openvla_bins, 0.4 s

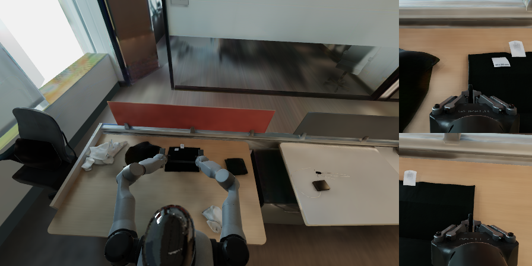R -1 221 1548, -6 0 100, 100 -2 6, 9. L -297 213 1551, 1 1 100, 100 5 -1, 9. Camera 1328, 3 -66 -75

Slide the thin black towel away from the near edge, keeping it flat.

128 128 128 128 128 128 0 129 129 128 128 129 128 0
